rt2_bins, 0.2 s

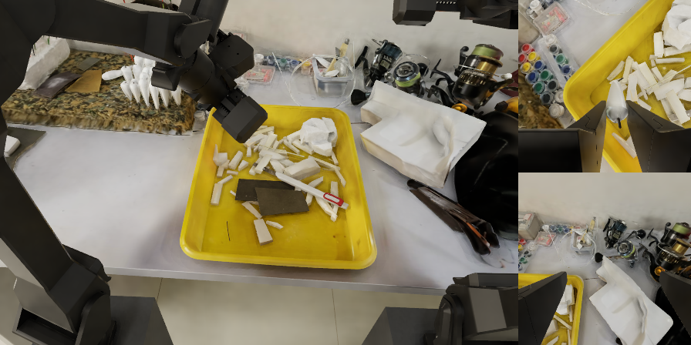R 352 -221 282, 77 2 -63, 2 -100 -1, 86. L 372 77 101, 52 -29 -80, -69 -70 -20, 16. Camera -157 21 498, 69 0 -73, 3 -100 2

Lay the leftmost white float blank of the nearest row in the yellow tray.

0 128 128 128 128 128 128 0 116 112 124 104 129 135 216
